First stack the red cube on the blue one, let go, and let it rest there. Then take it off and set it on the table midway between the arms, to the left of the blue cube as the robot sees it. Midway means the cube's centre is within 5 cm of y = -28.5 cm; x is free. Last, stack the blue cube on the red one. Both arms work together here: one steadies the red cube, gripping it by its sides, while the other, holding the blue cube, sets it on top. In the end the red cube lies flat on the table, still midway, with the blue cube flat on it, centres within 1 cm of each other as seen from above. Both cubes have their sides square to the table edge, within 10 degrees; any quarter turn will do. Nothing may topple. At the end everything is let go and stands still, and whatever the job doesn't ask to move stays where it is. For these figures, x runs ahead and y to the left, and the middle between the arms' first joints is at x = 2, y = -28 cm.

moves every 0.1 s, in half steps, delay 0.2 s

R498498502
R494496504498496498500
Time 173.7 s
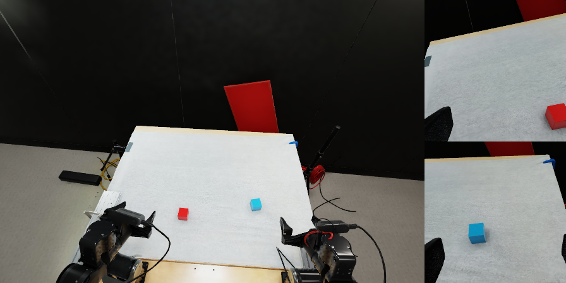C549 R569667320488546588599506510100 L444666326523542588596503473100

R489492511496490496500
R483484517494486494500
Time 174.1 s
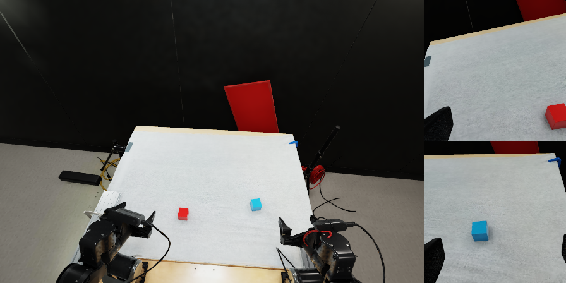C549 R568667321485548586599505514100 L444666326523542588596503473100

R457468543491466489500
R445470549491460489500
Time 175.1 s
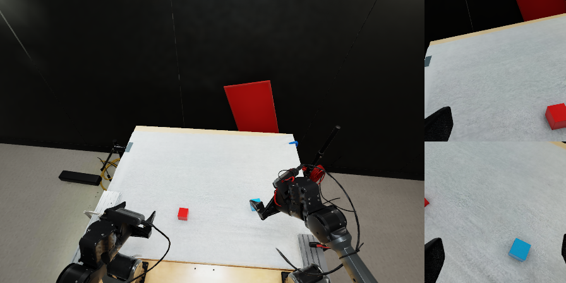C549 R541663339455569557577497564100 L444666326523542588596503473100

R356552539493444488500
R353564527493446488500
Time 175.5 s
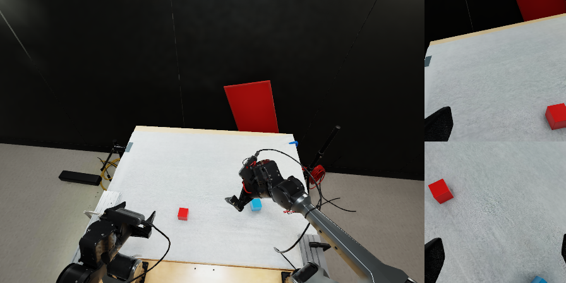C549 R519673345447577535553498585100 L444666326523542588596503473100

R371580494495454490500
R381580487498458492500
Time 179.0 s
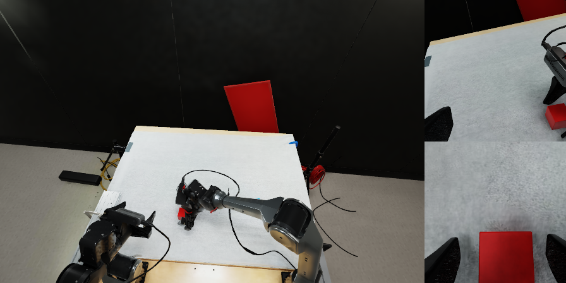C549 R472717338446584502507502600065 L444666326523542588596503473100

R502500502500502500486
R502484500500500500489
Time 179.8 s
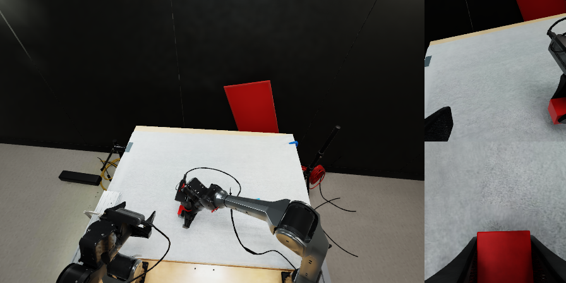C549 R474707339448585511522501597037 L444666326523542588596503473100

R596468498498542498490
R596484498498538498490
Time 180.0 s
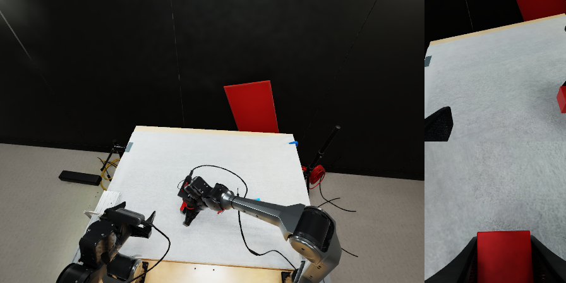C549 R478702339449584517532500595037 L444666326523542588596503473100

R598492502498538498490
R596494504500538500490
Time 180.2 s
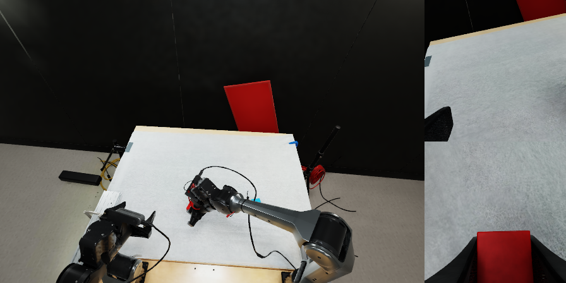C549 R485700339451584522542501591037 L444666326523542588596503473100

R594496504500536500490
R594496504502536502490
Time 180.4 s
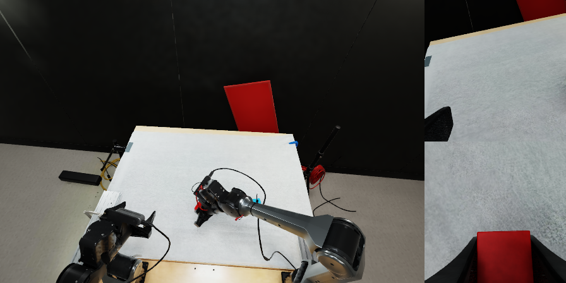C549 R493700338455585527551501586037 L444666326523542588596503473100

R592496504502536502490
R592494504502536502490
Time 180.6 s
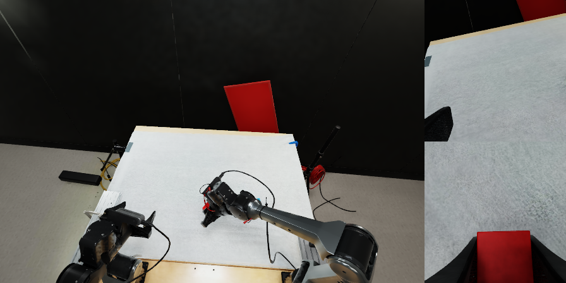C549 R501700338458586531560501580037 L444666326523542588596503473100

R593496506502536502490
R594496504502536502490
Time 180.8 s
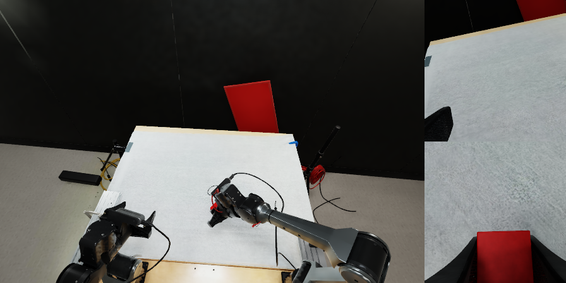C549 R508700339461585535567500574037 L444666326523542588596503473100

R594500502502536500490
R594500500502536500490
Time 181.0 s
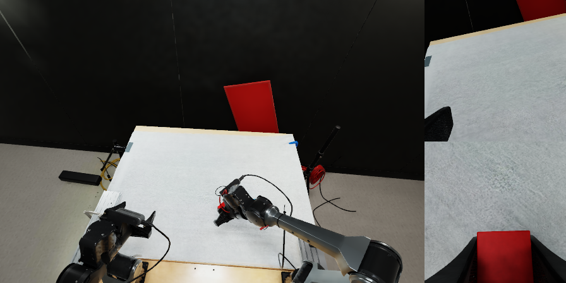C549 R515699339464585539574500567037 L444666326523542588596503473100

R596502498500536500490
R596504498500536500490
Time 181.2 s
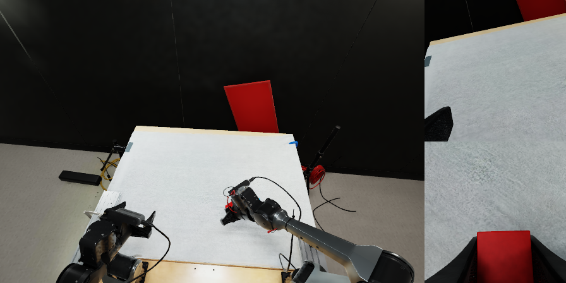C549 R522699340468584543581500559037 L444666326523542588596503473100

R590504496498536498490
R578504497498532498490
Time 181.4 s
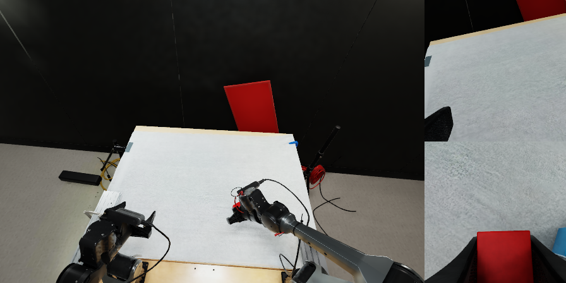C549 R530699340472584547586500551037 L444666326523542588596503473100

R566502496500528498490
R556502497500524498490
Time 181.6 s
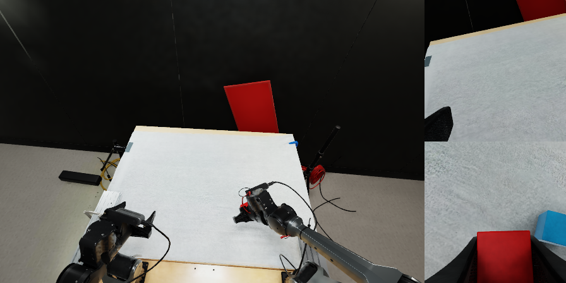C549 R538700340478584549592500540037 L444666326523542588596503473100

R542502495500518498490
R534502496500516498490
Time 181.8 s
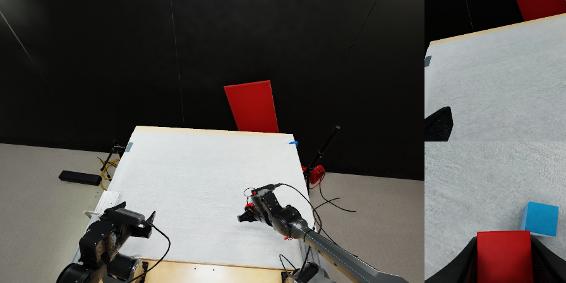C549 R541700340481584550593500536037 L444666326523542588596503473100

R532502496500516500490
R530502496498516500490
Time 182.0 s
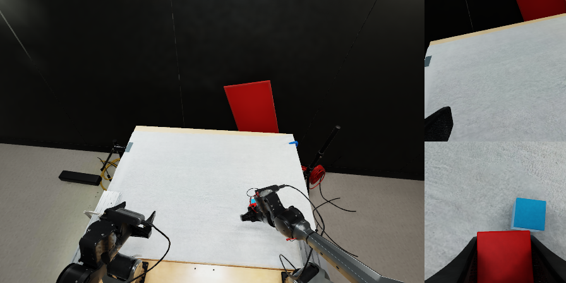C549 R544700340483584551595500531037 L444666326523542588596503473100

R530504494498514498490
R528504494498514498490
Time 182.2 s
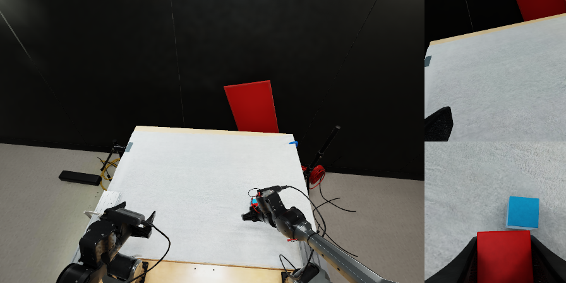C549 R545699340485584552596500527037 L444666326523542588596503473100

R528502494500514498490
R526502496500512498490
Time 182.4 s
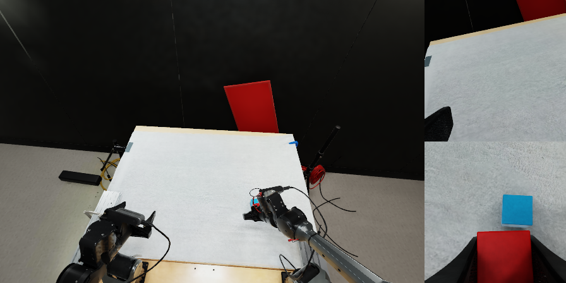C549 R547700340487584552597500524037 L444666326523542588596503473100

R520502495500508498490
R514502495
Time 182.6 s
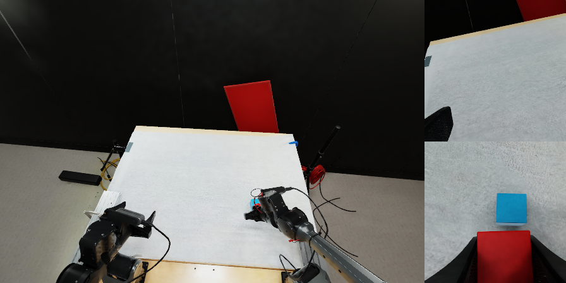C549 R548700340488584553598500521037 L444666326523542588596503473100

R512502495
R510502495
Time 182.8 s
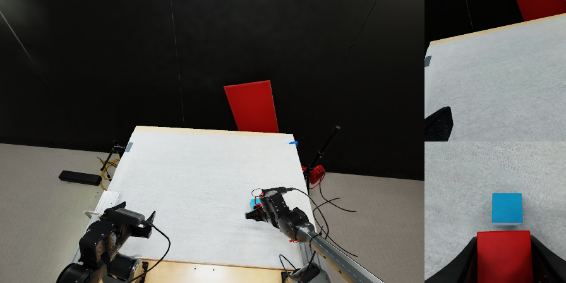C549 R549700340489584553598500520037 L444666326523542588596503473100

R510502495
R510502495
R508502496
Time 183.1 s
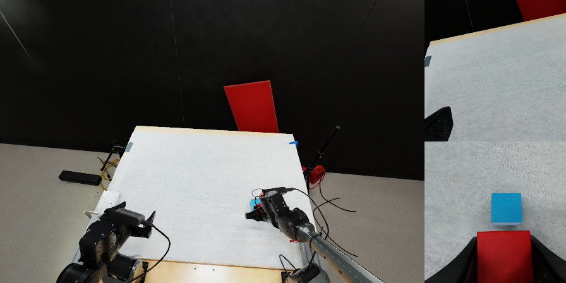C549 R550700340489584553598500519037 L444666326523542588596503473100

R506502498
hold
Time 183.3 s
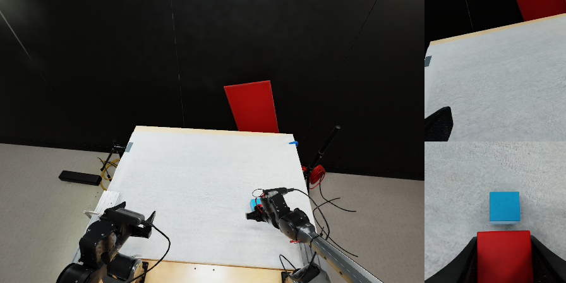C549 R550700340490584553598500519037 L444666326523542588596503473100

hold
hold
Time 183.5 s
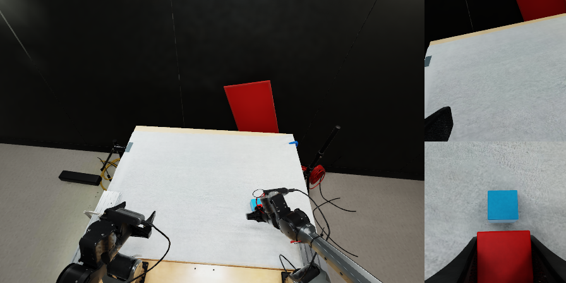C549 R551700340490584553598500518037 L444666326523542588596503473100

hold
R497500520
R495502542
R490508565
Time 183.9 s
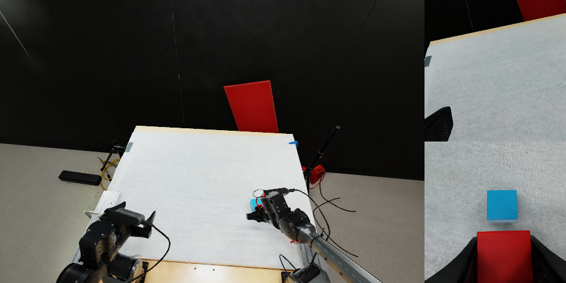C549 R551700340491584553598500518037 L444666326523542588596503473100

R483510579502498502490
R482520567
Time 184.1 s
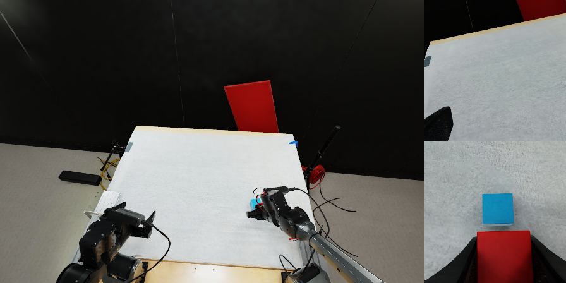C549 R552701342493585552599499516037 L444666326523542588596503473100

R485528551
R488528531
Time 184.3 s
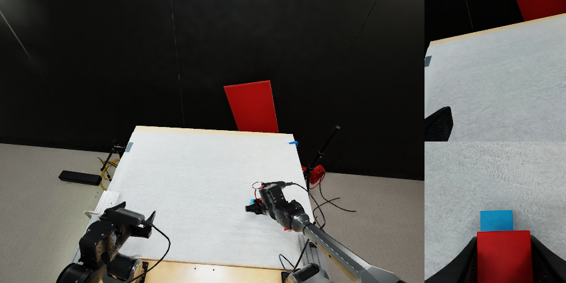C549 R551702348493585552599498516037 L444666326523542588596503473100

R489524519
R491518511
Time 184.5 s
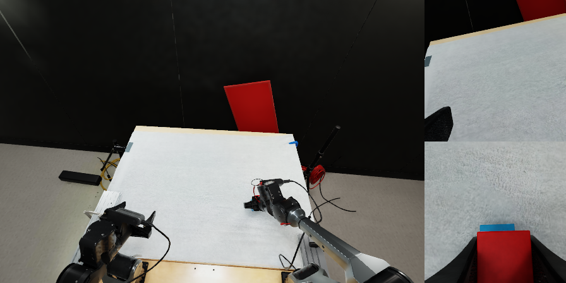C549 R551705352493585553599499516037 L444666326523542588596503473100

R492516504
R494512502
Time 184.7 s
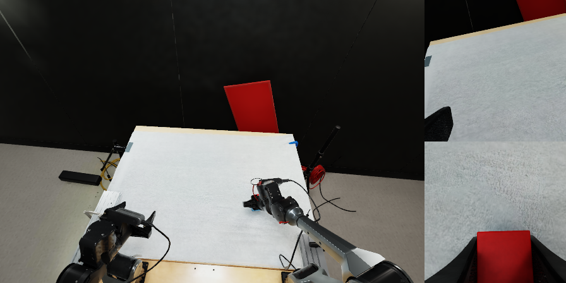C549 R550706353493584553599499516037 L444666326523542588596503473100

R494510502
R492508502
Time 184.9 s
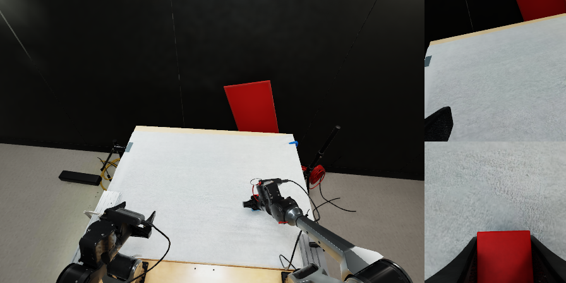C549 R550707353493584554599499516037 L444666326523542588596503473100

R492508500
R492508500
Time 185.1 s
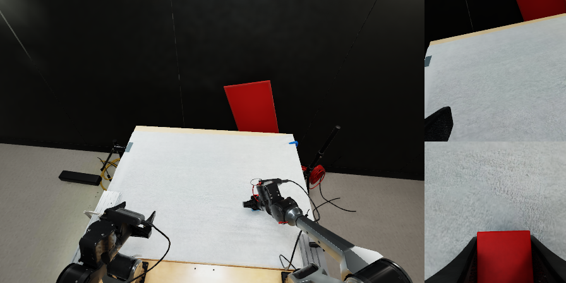C549 R550707353493584554599499516037 L444666326523542588596503473100

R494506500
R496504500498500502536
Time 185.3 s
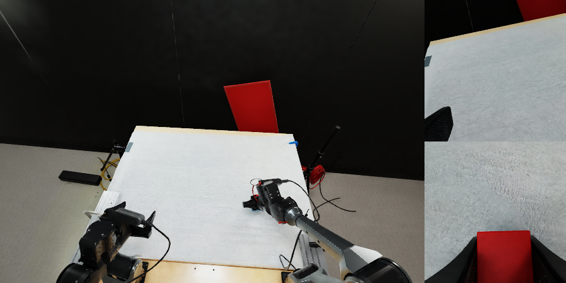C549 R550707353492584553599499516037 L444666326523542588596503473100

R498502500498500500536
R498502500500500500524
